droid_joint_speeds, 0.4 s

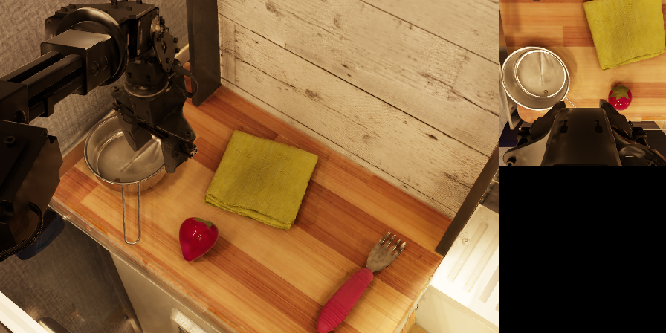R joints 26 7 24 1 60 25, 269 118 102, -2 -1 -100, 1 -100 1, 35. Camera 37 -170 611, 44 33 -83, 61 -80 0

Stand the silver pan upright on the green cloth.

[0.07, 0.22, -0.02, 0.00, -0.18, 0.06, 0.29]
